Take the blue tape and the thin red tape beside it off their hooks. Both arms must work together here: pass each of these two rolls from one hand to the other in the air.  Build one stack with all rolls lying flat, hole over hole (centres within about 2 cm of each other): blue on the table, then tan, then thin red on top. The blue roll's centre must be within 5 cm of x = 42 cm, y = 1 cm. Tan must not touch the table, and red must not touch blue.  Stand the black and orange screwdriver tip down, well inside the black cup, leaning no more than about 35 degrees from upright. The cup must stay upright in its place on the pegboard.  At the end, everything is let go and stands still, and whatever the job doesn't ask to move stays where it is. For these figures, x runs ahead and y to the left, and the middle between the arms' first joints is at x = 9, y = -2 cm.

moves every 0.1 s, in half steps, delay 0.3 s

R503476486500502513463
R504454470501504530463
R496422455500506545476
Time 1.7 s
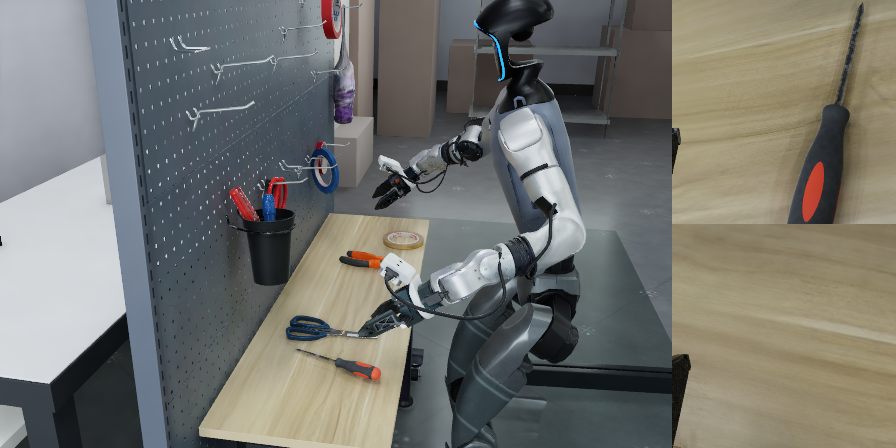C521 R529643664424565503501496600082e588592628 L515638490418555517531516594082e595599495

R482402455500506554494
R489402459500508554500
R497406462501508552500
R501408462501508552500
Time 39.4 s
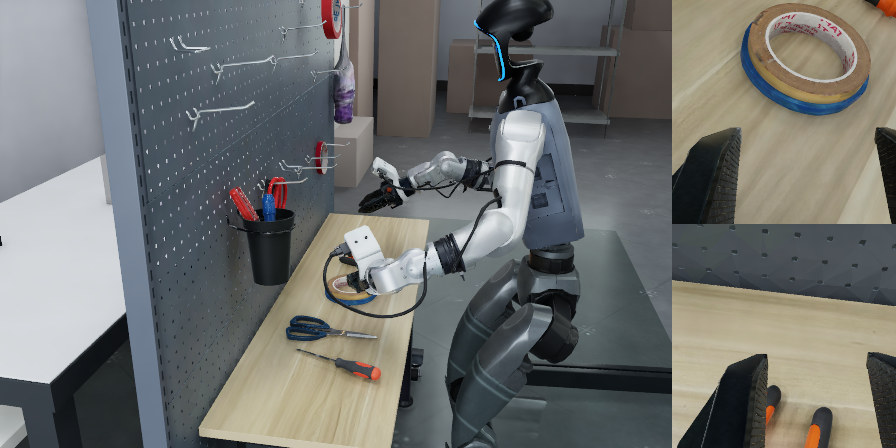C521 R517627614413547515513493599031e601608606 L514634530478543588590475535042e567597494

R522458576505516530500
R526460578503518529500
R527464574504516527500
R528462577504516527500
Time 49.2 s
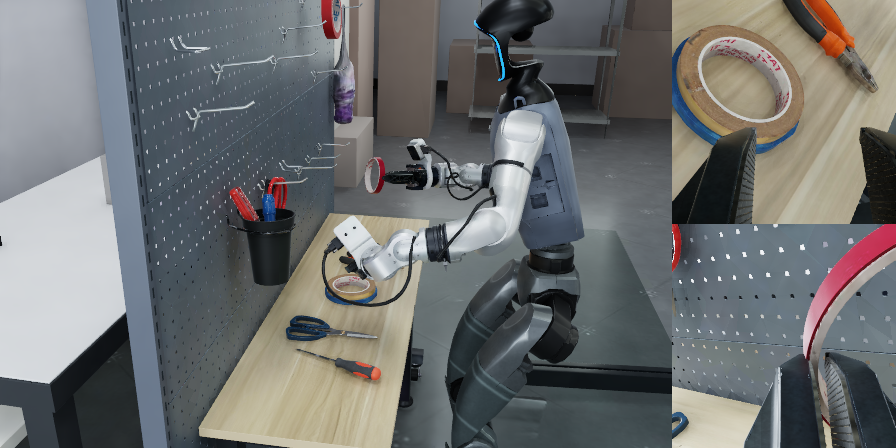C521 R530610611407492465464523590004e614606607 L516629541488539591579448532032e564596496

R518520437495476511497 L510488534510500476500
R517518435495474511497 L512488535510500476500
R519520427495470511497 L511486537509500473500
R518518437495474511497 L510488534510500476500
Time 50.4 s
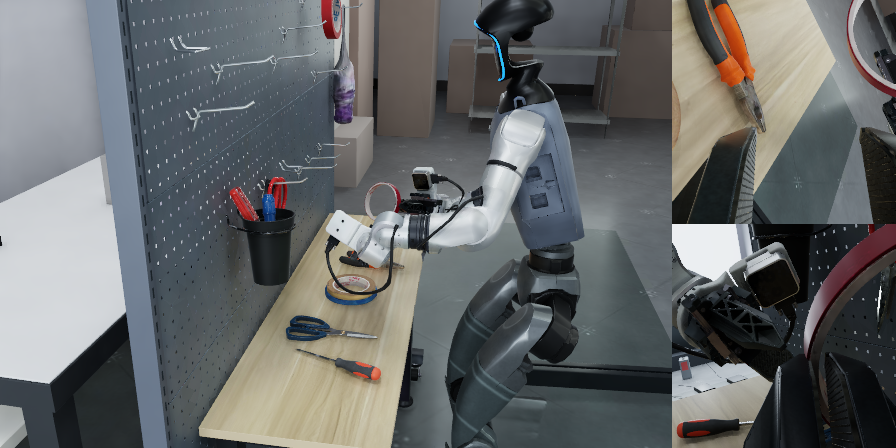C521 R536615580436472428423514563004e605609599 L520624555500529596552418524032e559598502

R507510477497492501497 L502490514505500491500
R509508478497492501497e493500505 L503492513505500491500
R508508479495492502497e492500507 L502492514506500492500
R508508479495494502497 L502492514506500492500
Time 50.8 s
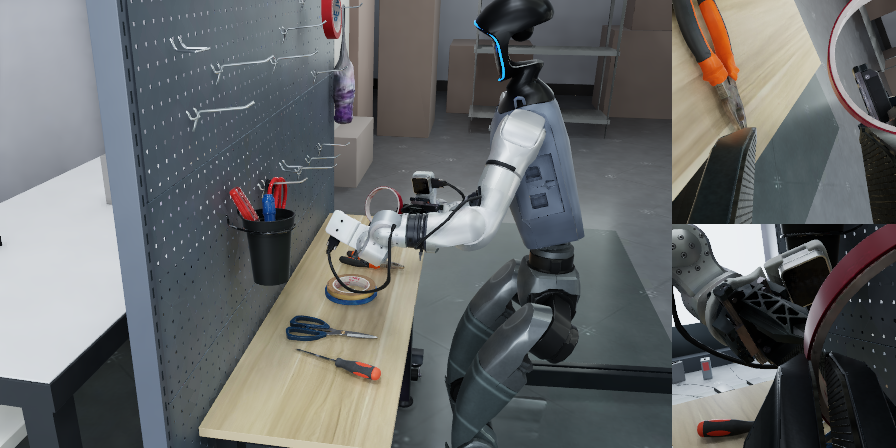C521 R537616575442470425419512558004e602610599 L520623558502527596547415523032e558598503

R505506485494498499497 L501492512505500494500
R505504491 L501494507
R504502496 L502494505
R504502497 L502494505
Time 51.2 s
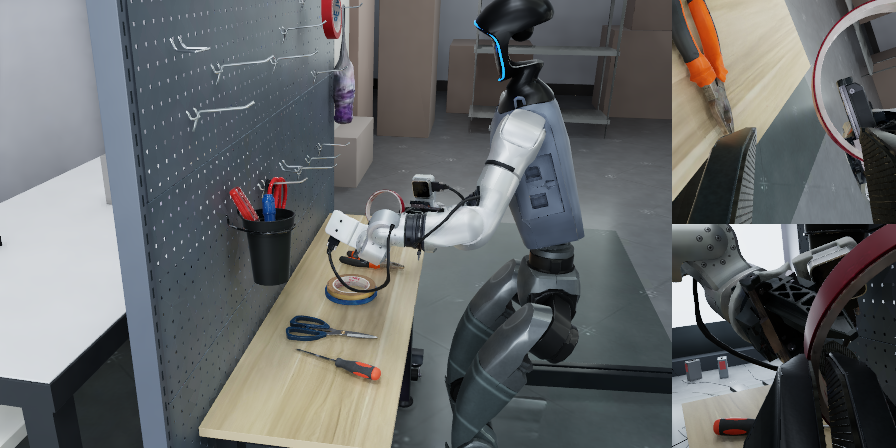C521 R538617572446469422416510554004e601609600 L521623559503525597543412521032e558598504

R504502497 L501494507
R504502497 L500496504
R504504497 L501496503
R503504499
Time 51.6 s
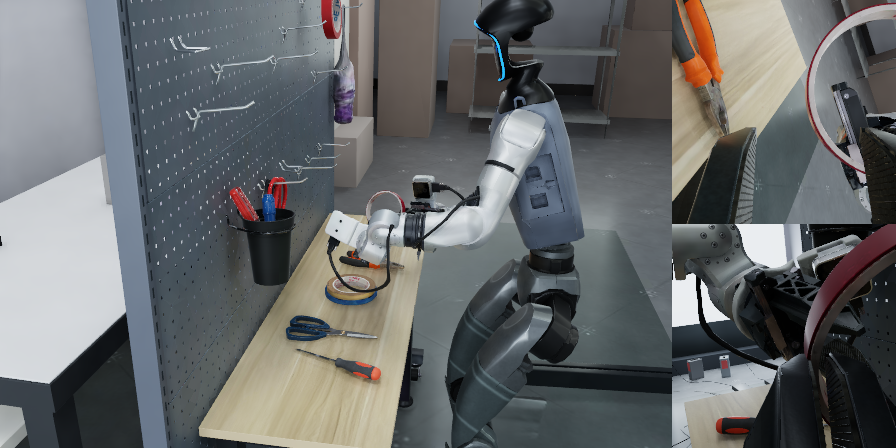C521 R538617572447469422416510553004e601609599 L521623559503524597542412521032e557598504

hold
hold
hold
hold
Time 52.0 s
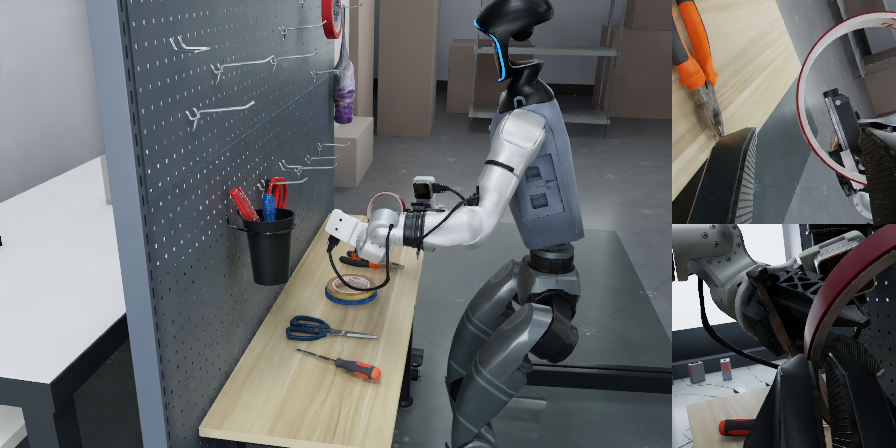C521 R538618572446468422416512553004e601610599 L521622560503523597542412520032e557599505

L502506519
L504510536
L506514550
L506514550
L505514547
L503512538
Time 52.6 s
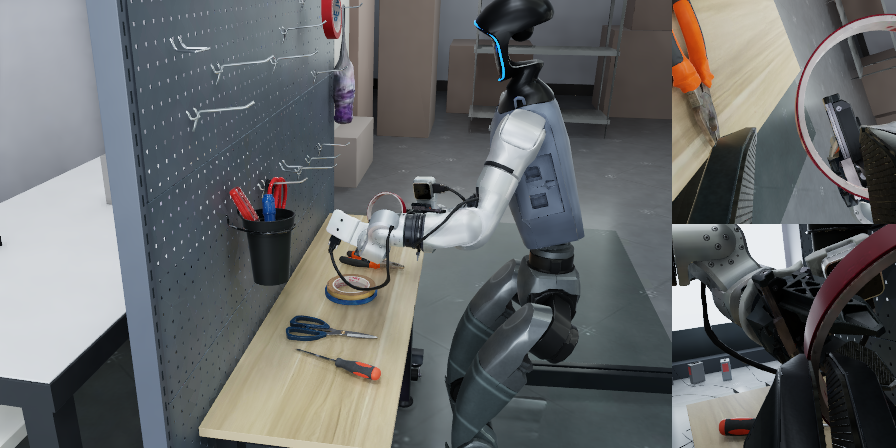C521 R538618572446468422416512553004e601610599 L522623564503523597541411520032e558600507

L503512529
L506512523
L505512521
L506510519
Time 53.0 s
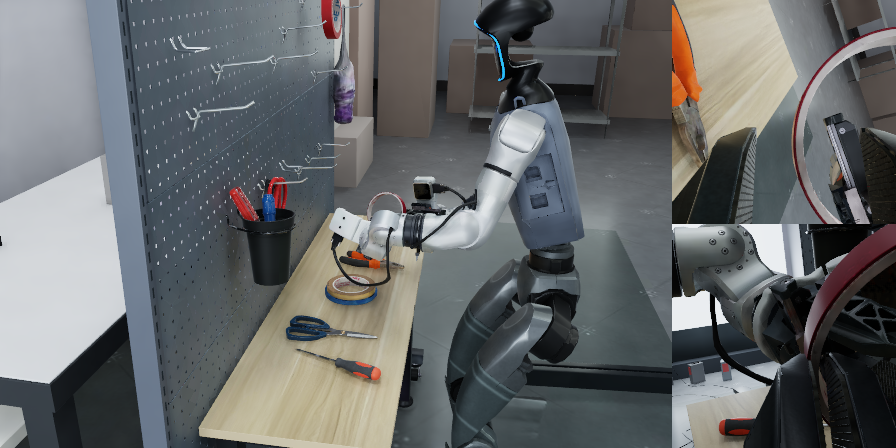C521 R538618572446468422416512553004e601610599 L523625571503522597541411519032e558602512

L507510517
L508510515
L508510515
L506510510
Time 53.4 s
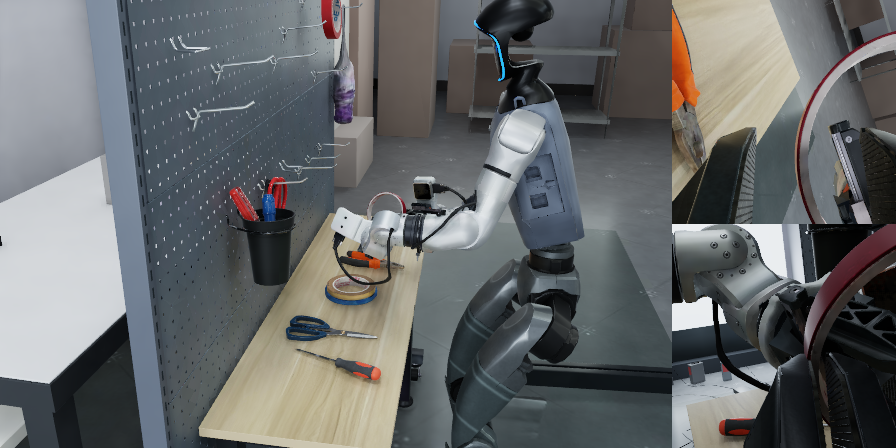C521 R538618572446468422416512553004e601610599 L524626575503522597541411519032e559603514

L504508506
L504506502
L504506502
L504506502
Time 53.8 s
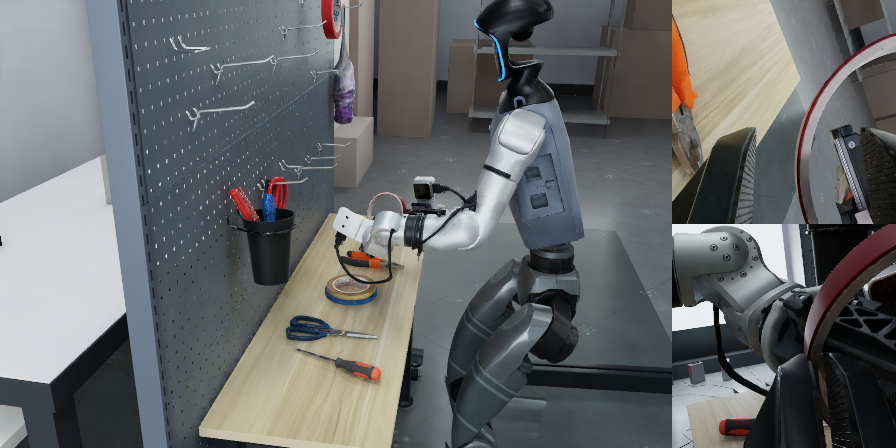C521 R538618572446468422416512553004e601610599 L524627577503523597542411519032e559604515

L504506502
L504504502
hold
hold
hold
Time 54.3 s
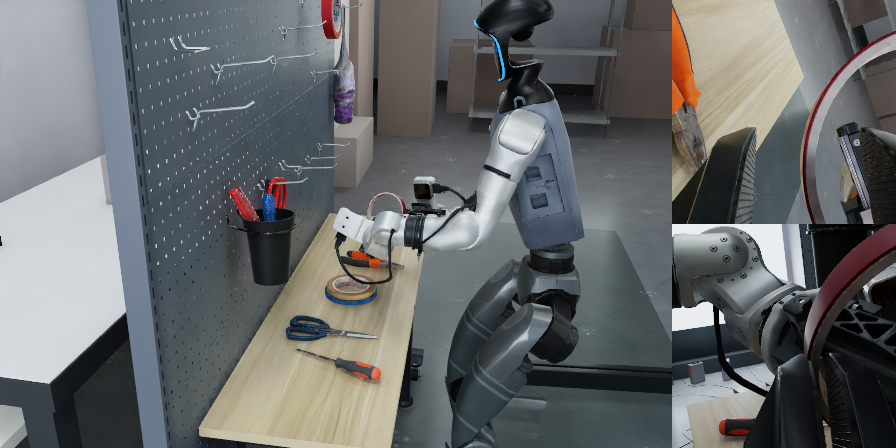C521 R538618572446468422416512553004e601610599 L524627577503523597542412520032e559604515

hold
L499500502499498502469
L500500500500498500469
L498500499500498500482
L496500498500498500495
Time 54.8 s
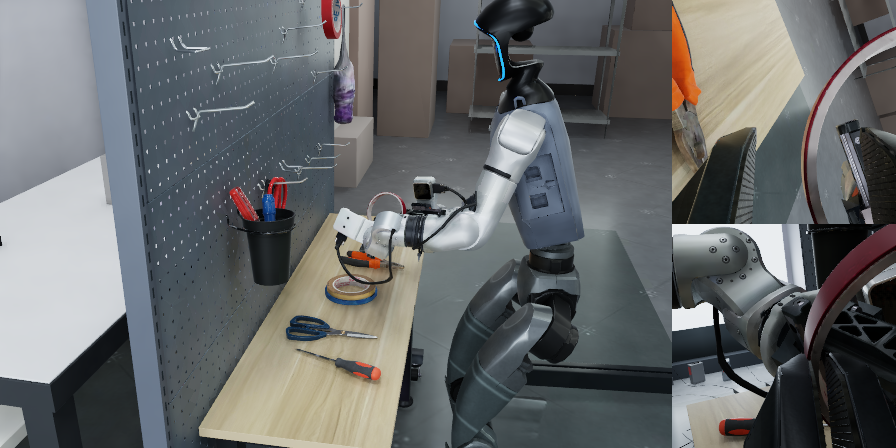C521 R538618572446468422416512553004e601610599 L525628577503524597542412520026e559604515

L496500498500498500495
L496500498500498500495
L496500498
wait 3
R500500500499500502521
R500500500500500500521
R500500500500500500515
L507498504
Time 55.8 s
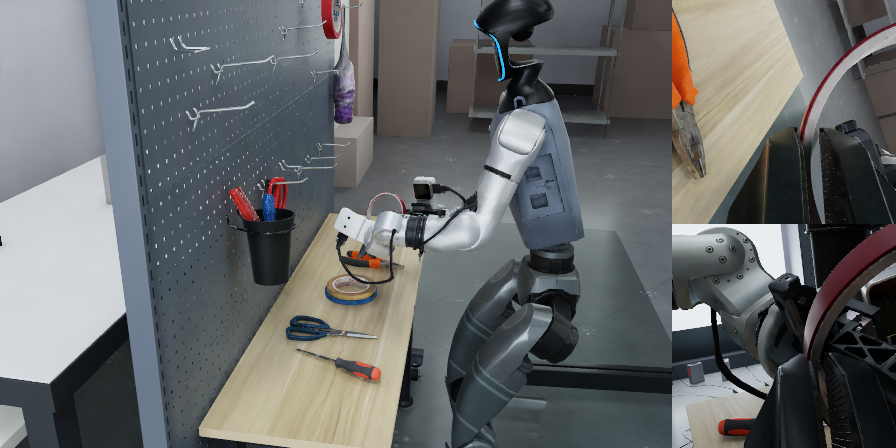C521 R538618572446468422416512553006e601610599 L525627577503523597542412520006e560604515

L507498504
L507498504
L505498503
L504500502
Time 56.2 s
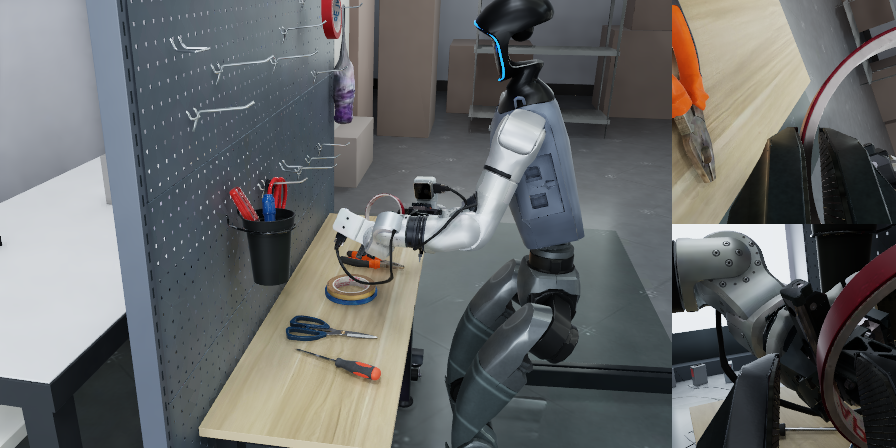C521 R539617571447467422416511553023e601610599 L524628577501524597543412521005e560604515

hold
R506506510 L489496486495500502496
R514510521 L475494470488498505496
R523516539503502499500 L467504468476494512496
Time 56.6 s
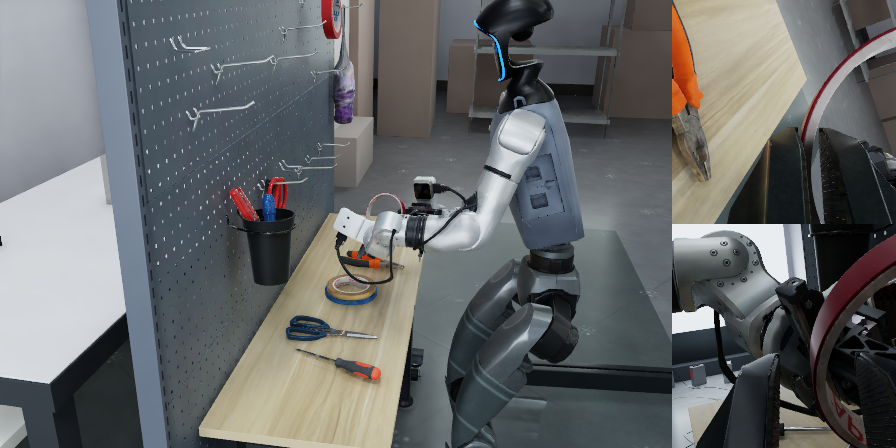C521 R538617571447467422416511553023e601610599 L525627577502524597543412520005e560604515

R526518556506506496500 L465512476467490517496
R519514556513510491500 L469522482461490520496
R510506552519512489500e539484547 L467524481458490521496
R500498545522514487500e542480550 L466524483457490523496
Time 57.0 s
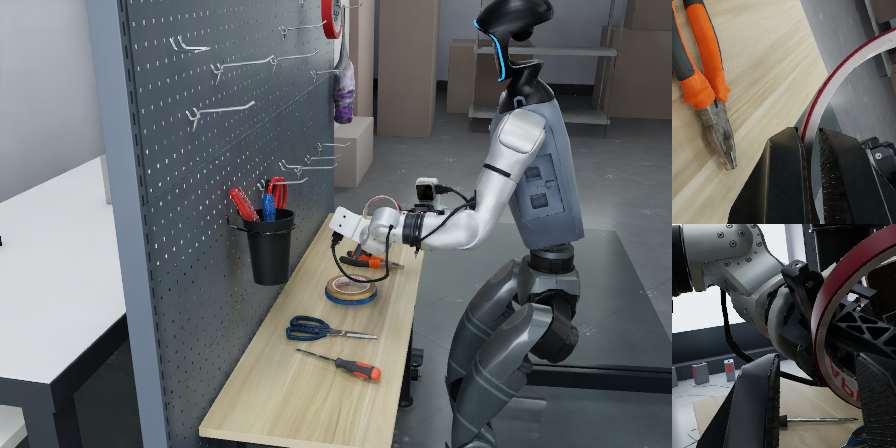C521 R541619575446468422416512553023e602609601 L522628573500532595545416529005e558603513

R497496537522512487500 L466524483457488523496
R495492531518512487500 L467524481458488521496
R494494535522514487500 L465524480458488521496
R495496538523514485500 L464524478457488523496
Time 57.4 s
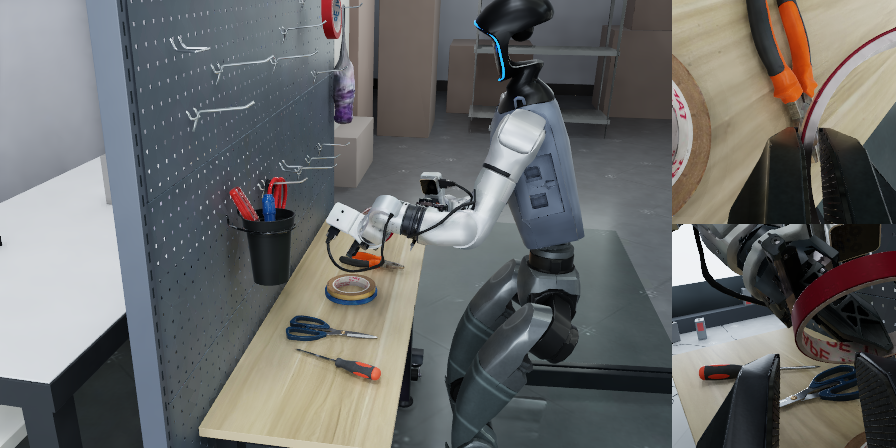C521 R543622584438482423421512560023e609607608 L517633570491554584552431550005e558603514

R494494542525514486500 L466526478457490523496
R494494542525514486500 L468526479457490523496
R494494544525516486500 L467524481455490522496
R494494544525516486500 L467526481455490522496
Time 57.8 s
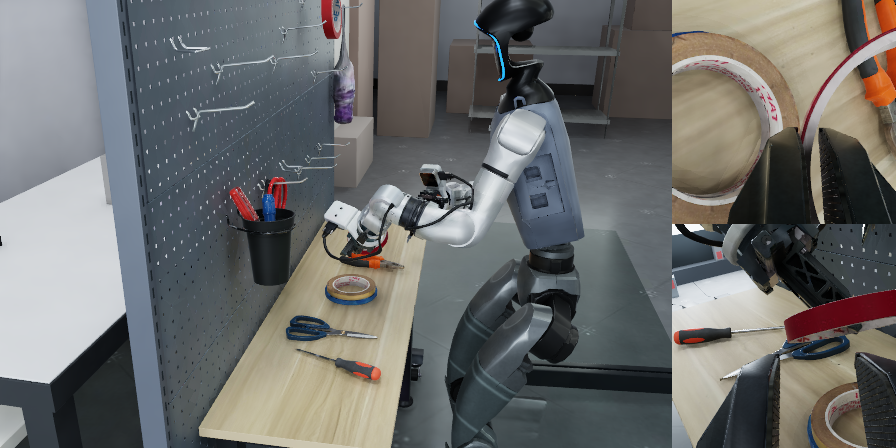C521 R543621589432498426427512567023e615603613 L513637567479571568556452568005e557603517

R493494546525516486500 L466528478455490522496
R494494544524516488500 L469540478458490521496
R494494539523514489500 L471544481466492519496
R495492536520512492500 L474540485471494517496
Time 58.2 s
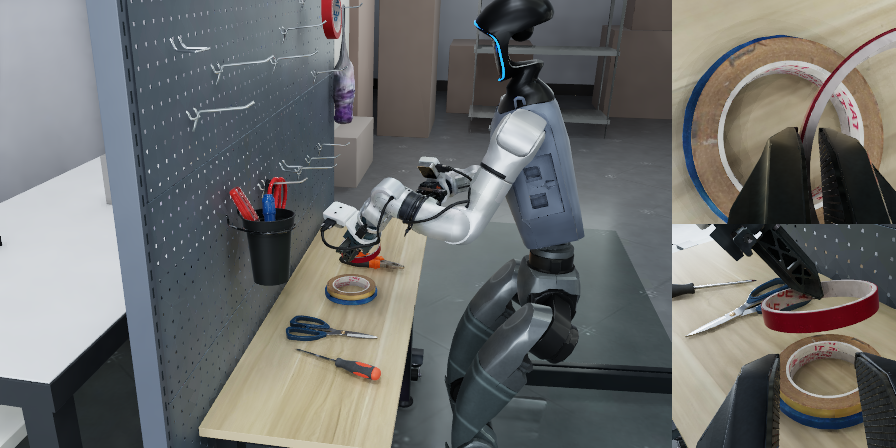C521 R543621595428515433433510574023e619599617 L508642565467582548556477579005e557603521

R495492531516510495500 L479532489483496512496
R495494527512508495500 L485526495491498509496
R495494524511506496500 L488520496496498507496
R497494523510506498500 L491516500497500505496
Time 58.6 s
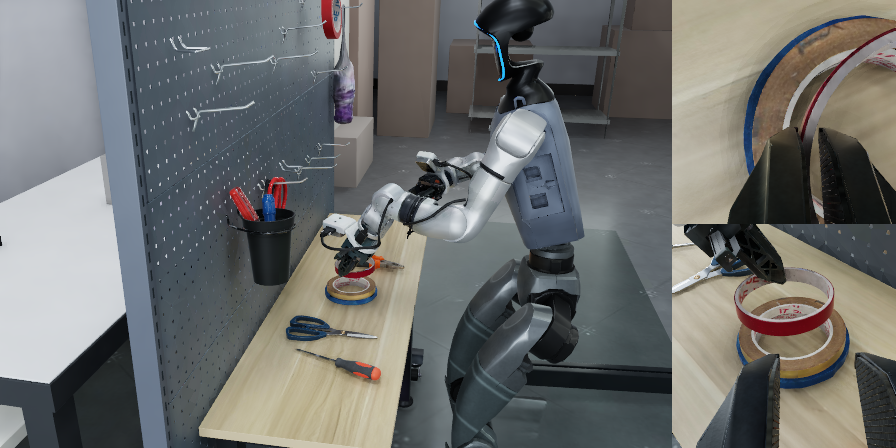C521 R543621600425528440439506579023e621595621 L506649563459586531555496584005e557604524

R496492521509506500500 L494516499
R496492521507506499500 L494516499
R496492521508504497500 L493514501
R496492521507504499500 L492512503
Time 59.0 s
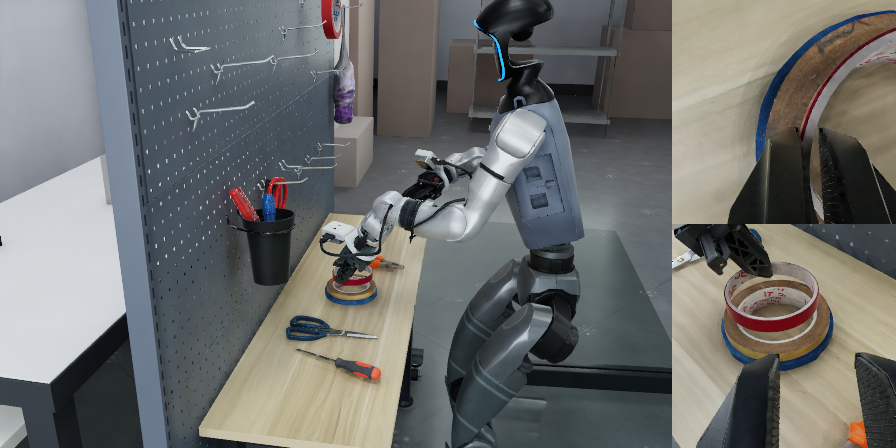C521 R542621602425533443441504581023e621594622 L505653562457586528554499584005e557604525

R498492517506504501500 L491504500
R497494514504504502500 L491500500
R498494513 L490494502
R497492514 L491496500
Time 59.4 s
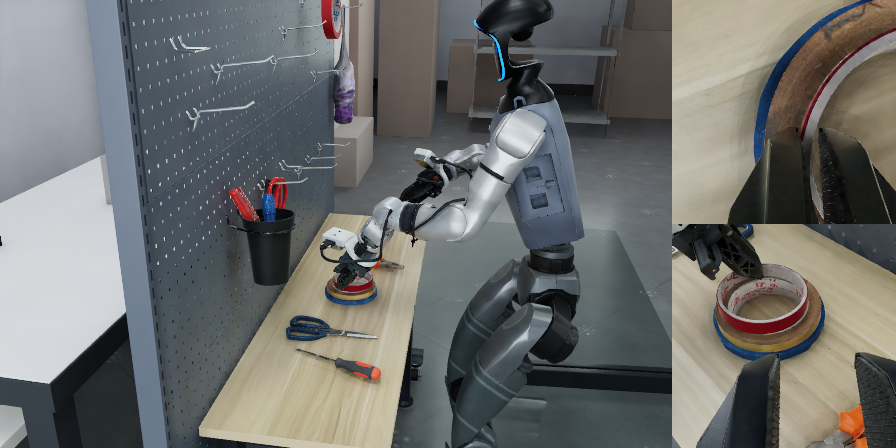C521 R542621603425536445442503581023e621593623 L505657562458586528554499584005e557604525

R495492513 L491494500
R497494510 L491494500
R500498504 L493496501
L495496502
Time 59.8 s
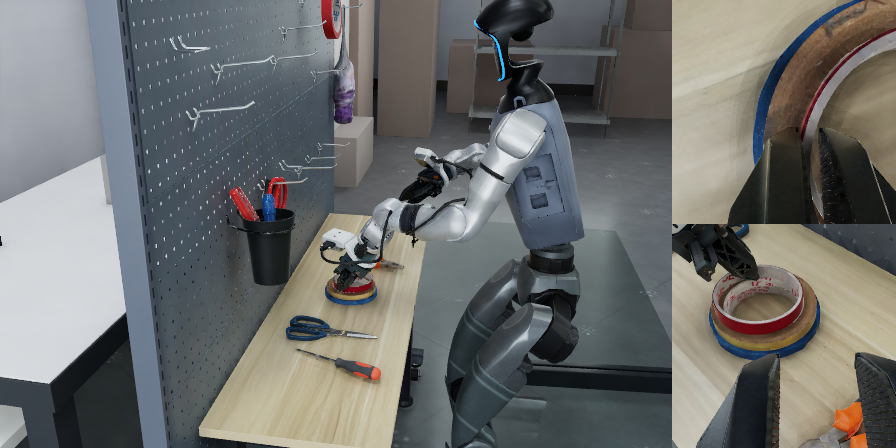C521 R542621604424536446443503582023e622593623 L505657562458586528554499584005e557604526

hold
hold
hold
L500500500500500500540
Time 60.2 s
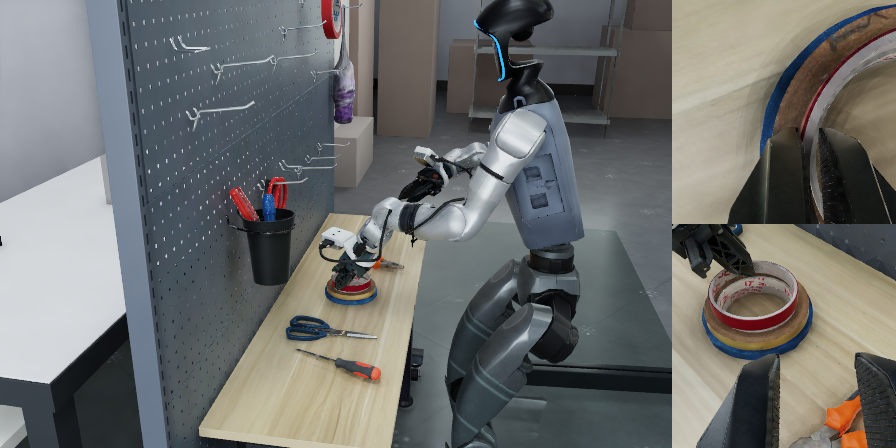C521 R542621605423536447443502582023e622592623 L504656562456586528554500584005e557604526

L500500500500500500540
L500500500500500500529
L500500500500500500510
hold
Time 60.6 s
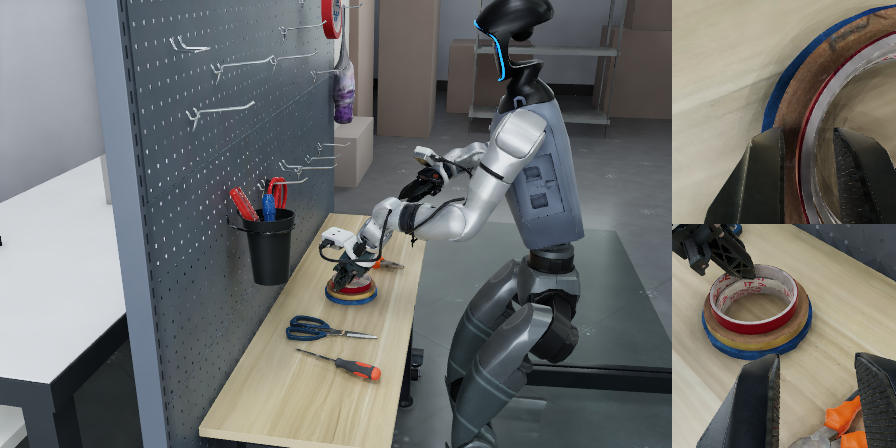C521 R542621605423536447443502582023e622592623 L504656562456586528554500584025e557604526

hold
hold
hold
hold
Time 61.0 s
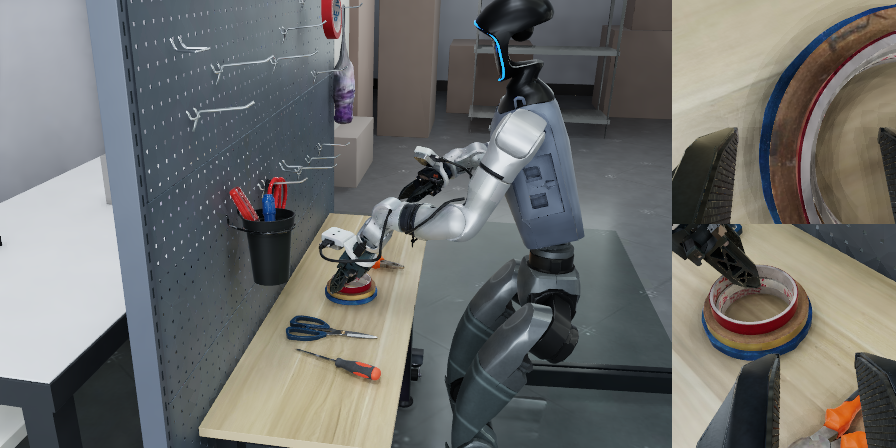C521 R542621605423536447443502582023e622592623 L504656562456586528554500584044e557604526

L500476500
L500454500
L505432476497500496500
L510424454496500491500
L515446431493500487500
L524474422493500483500
L522490417493500483500
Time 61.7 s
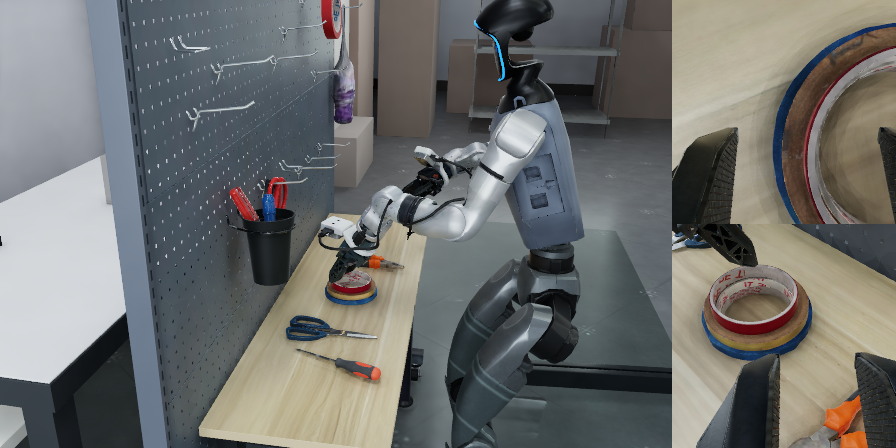C521 R542621605423536447443502582023e622592623 L503648560456586526554502584044e556603524

L520498447496502485500
L517498448496502487500
L520500438496502485500
L520498416492500485500
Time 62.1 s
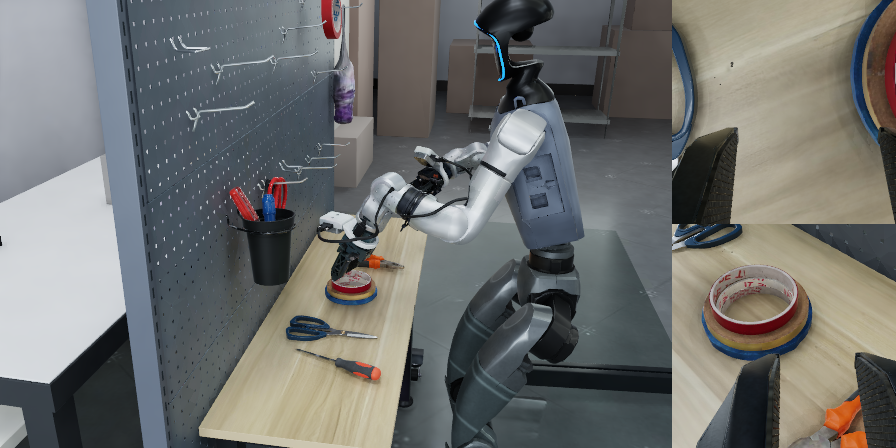C521 R542621605423536447443502582023e622592623 L505642547461590521554503584044e555601516

L520500447496500487500
L519500449496500487500e499472453
L521500437496500485500e499462444
L520498416493500483500
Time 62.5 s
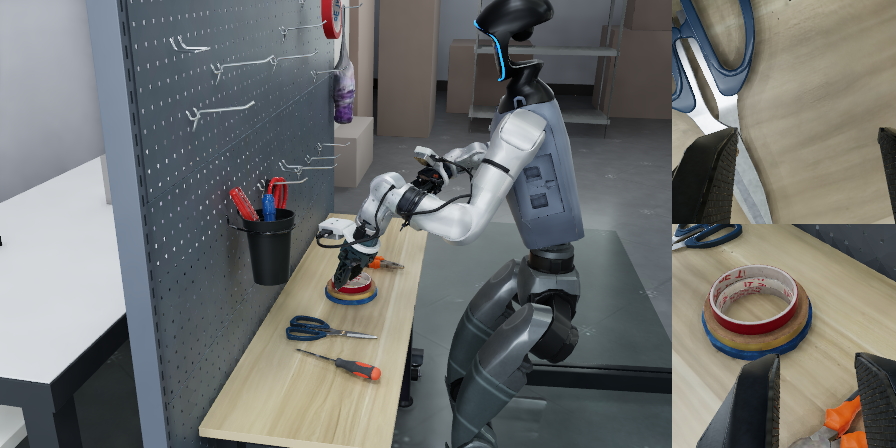C521 R542621605423536447443502582023e622592623 L507641536467593518555503583044e554598508

L517502453500500487500
L516502450498500486500
L516500437496498485500
L516496410492498485500
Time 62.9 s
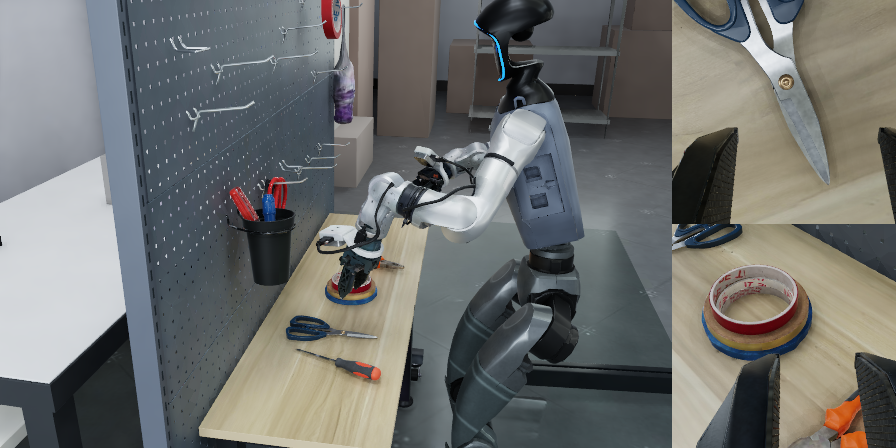C521 R542621605423536447443502582023e622592623 L509640524474596514557504582044e554592500

L514498442496498491500
L514498442496498489500
L513498435495498488500
L510494418492496489500
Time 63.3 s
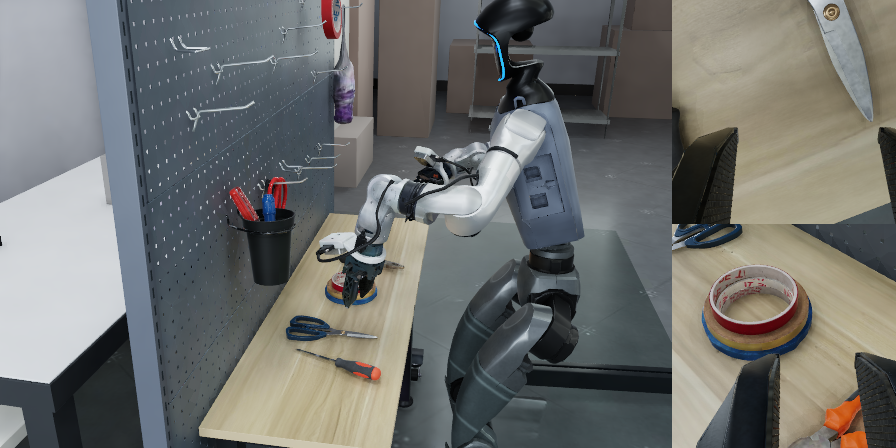C521 R542621605423536447443502582023e622592623 L512640514482598511558502581044e554585494

L506494436493496492500
L505494446494496495500
L505496451494496495500
L502494452495496497500
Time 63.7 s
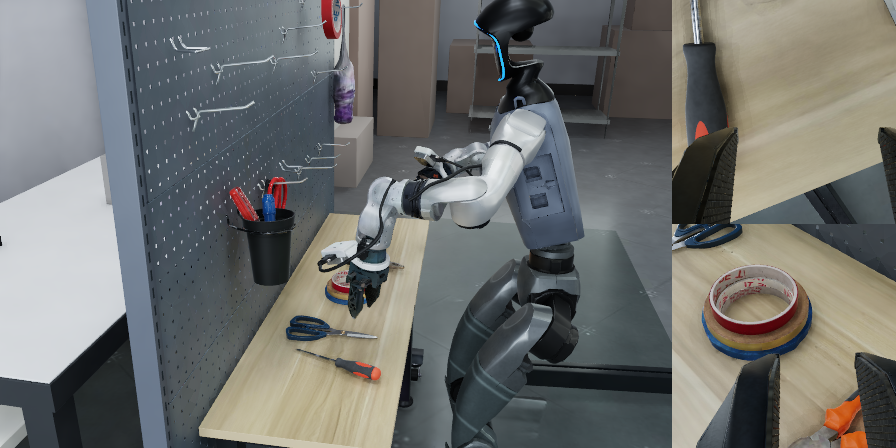C521 R542621605423536447443502582023e622592623 L514639505489599508559500581044e555580490

L501494458496496496500
L498492463
L500494464496494498500
L499494466496494500500
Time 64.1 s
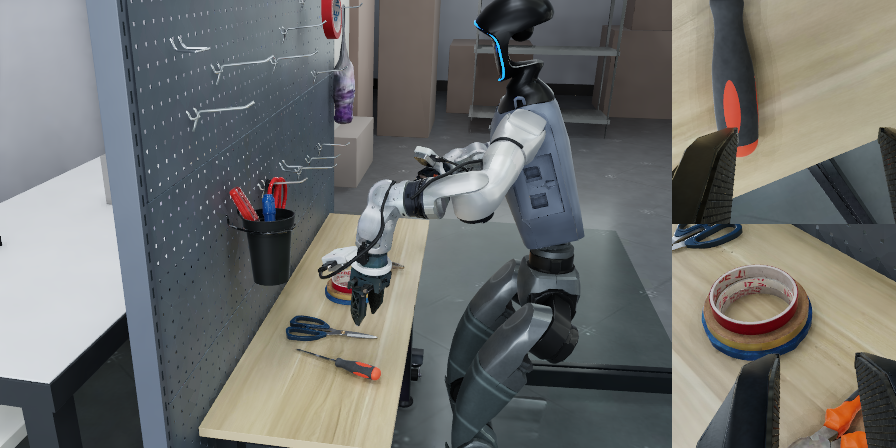C521 R542621605423536447443502582023e622592623 L516639499493600506559499580044e556577489

L502494465494494499500
L500492464496496500500
L499492470496496500500
L496494478497494501500
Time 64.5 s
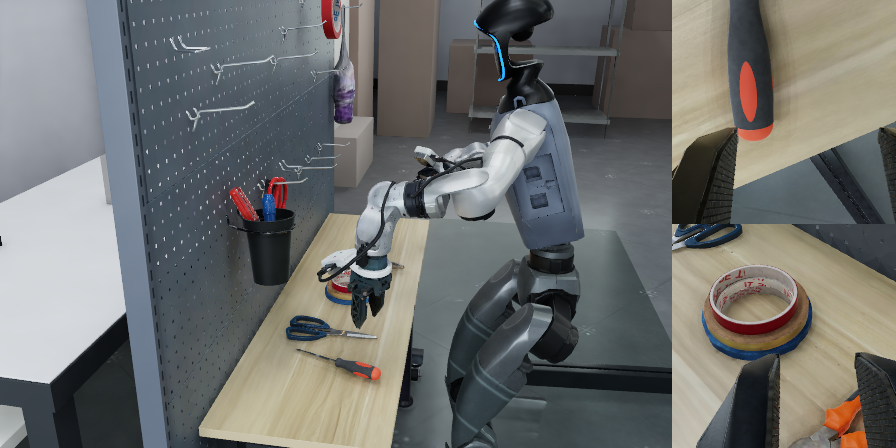C521 R542621605423536447443502582023e622592623 L516639496495600506560499580044e556576488

L497494483497494501500
L496494485497494501500
L498494486
L496494485499494502500
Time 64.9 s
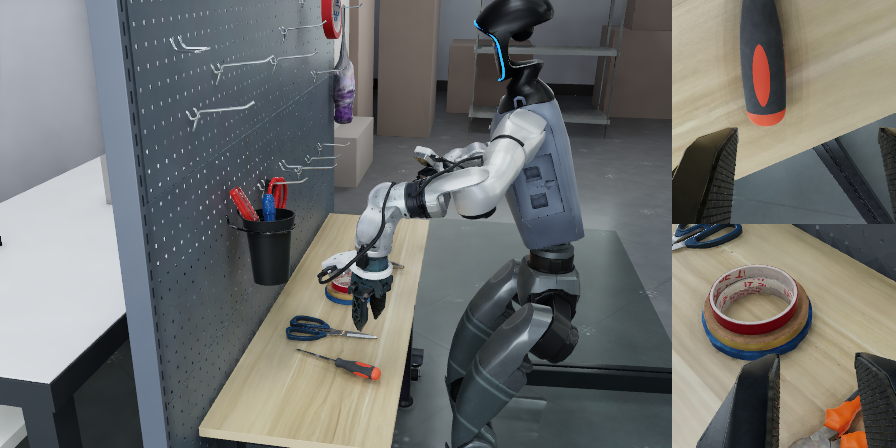C521 R542621605423536447443502582023e622592623 L516639494496600505560499580044e556575488

L497496487
L498496490
L498498495
hold
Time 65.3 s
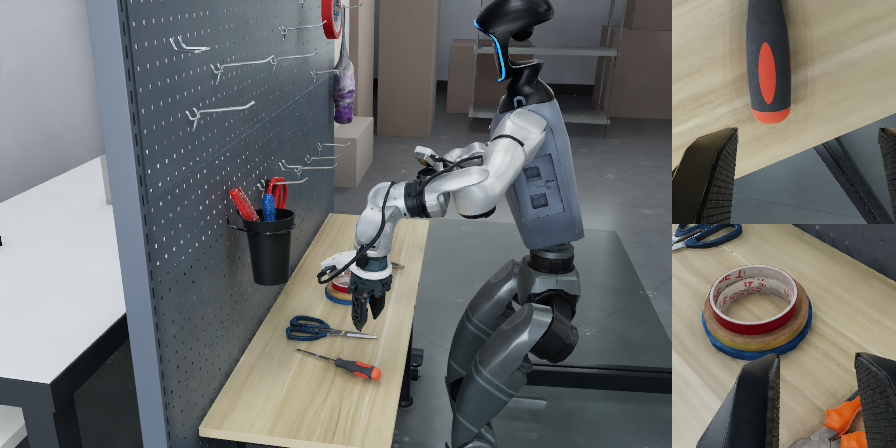C521 R542620605423536447443502582023e622592623 L516639493495600504559499581044e556575488

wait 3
L502516496
L502534492
L500558487
L500570482
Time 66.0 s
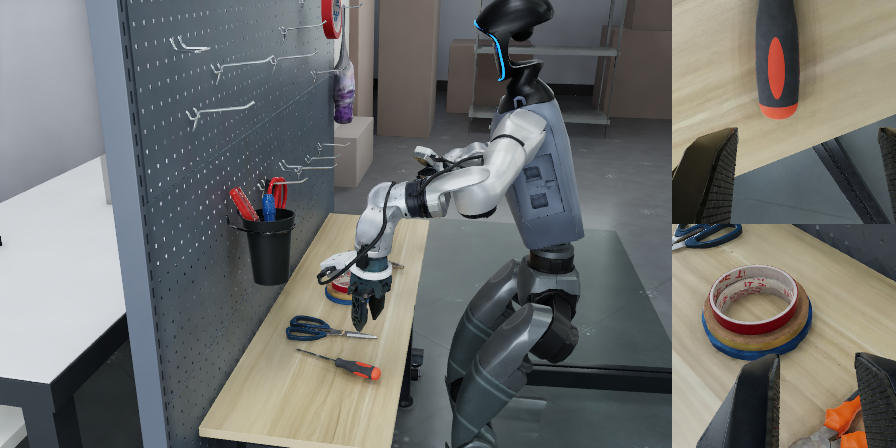C521 R542620605423536447443502582023e622592623 L516638492495600504558499581044e556576488

L502558483
L503550486
L502546492
L504546497
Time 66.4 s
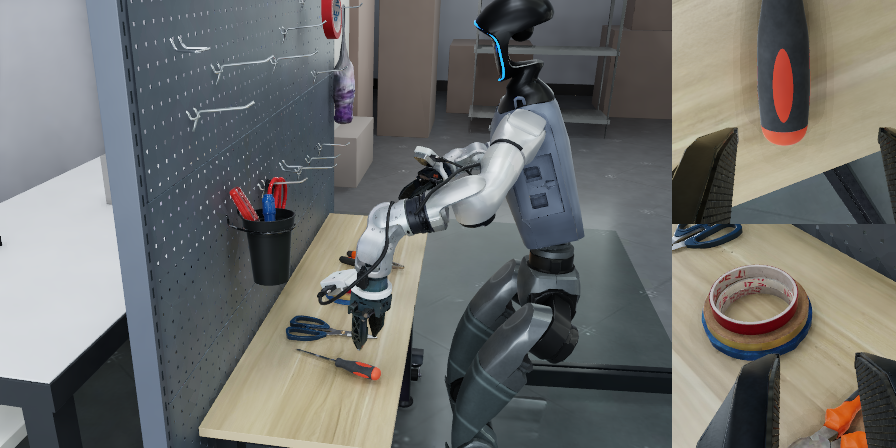C521 R542620605423536447443502582023e622592623 L516647490495600505557499582044e555580490

L500534496
L499526497
L500524500
L502522501
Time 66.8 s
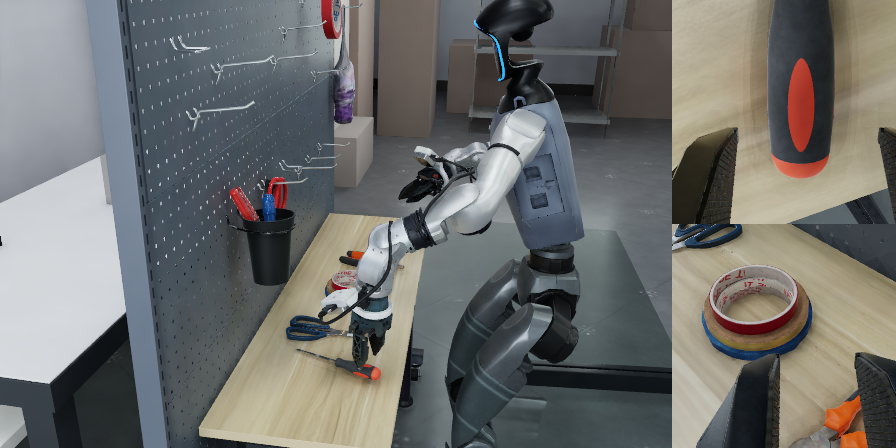C521 R542620605423536447443502582023e622592623 L516655489495600505557499582044e554585493

L502520501
L499518502
L499518502
L501516503
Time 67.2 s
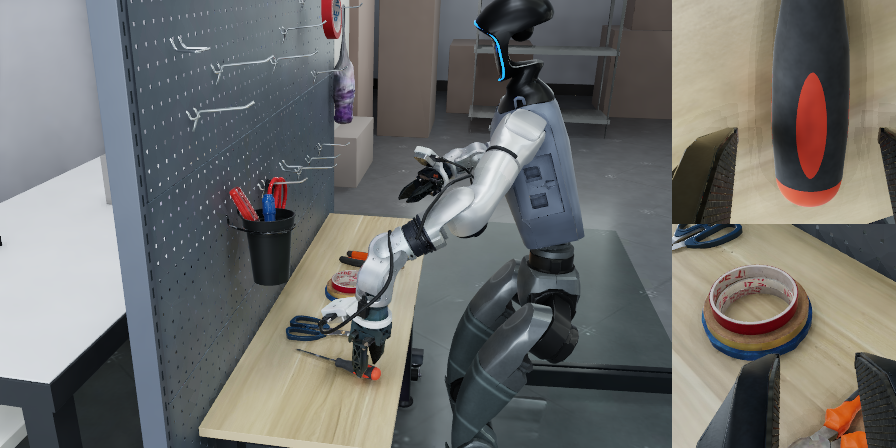C521 R542620605423536447443502582023e622592623 L516659488494600504557500582044e553587496

L502510501
L502504501
hold
L502502505
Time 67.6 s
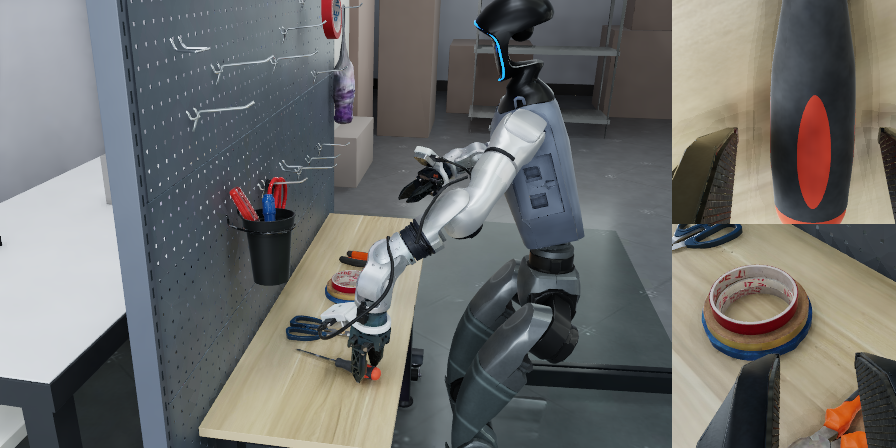C521 R542620605423536447443502582023e622592623 L516662488494600505557500582044e552589498

L503502504
L501502503
hold
hold
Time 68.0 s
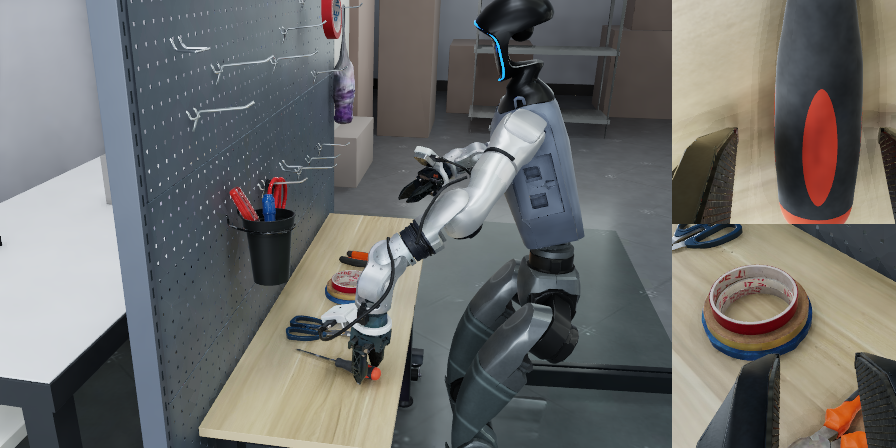C521 R542620605423536447443502582023e622592623 L516662488494600504558500582044e552589499

hold
hold
hold
L499500502500500500460
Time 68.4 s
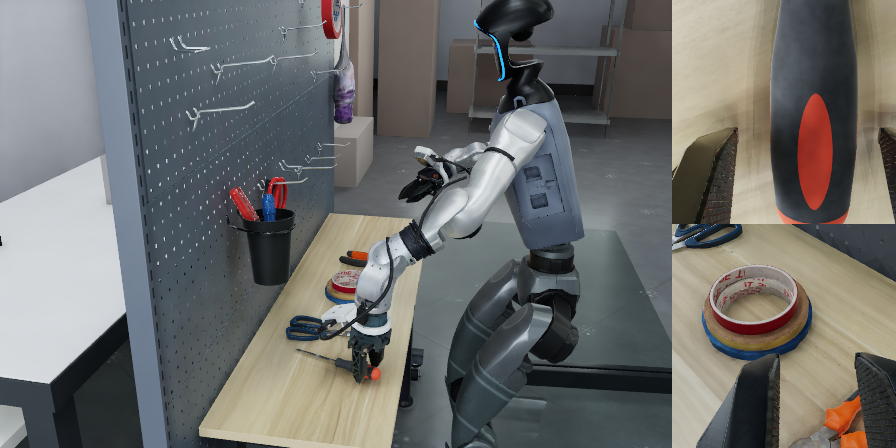C521 R542620605423536447443502582023e622592623 L516662488495600504558500581044e552589499

L499500502500500500460
L500500500500500500469
L500500500500500500477
L500500500500500500477
L500500500499500502477
